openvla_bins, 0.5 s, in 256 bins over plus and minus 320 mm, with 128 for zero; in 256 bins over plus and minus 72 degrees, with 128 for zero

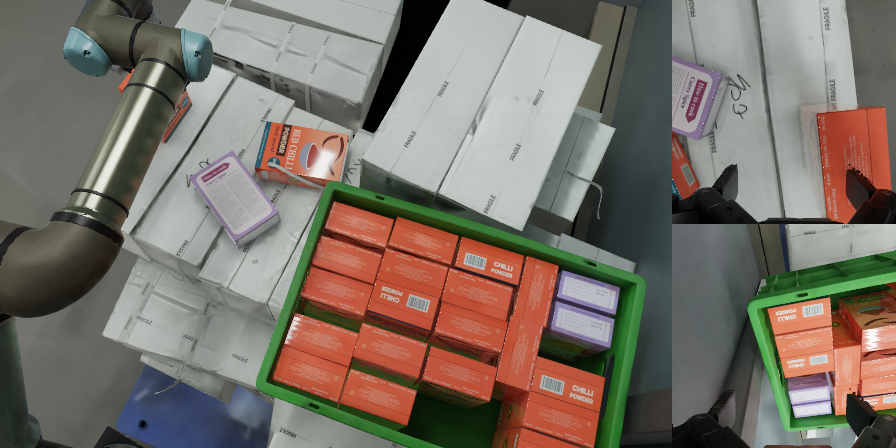R 365 346 768, 23 -7 97, -87 -47 17, 88. L -352 -291 1252, 0 36 93, -83 -52 20, 88. Camera 1271, 0 -36 -93

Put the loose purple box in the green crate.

128 128 128 128 128 128 255 170 164 141 128 135 148 254
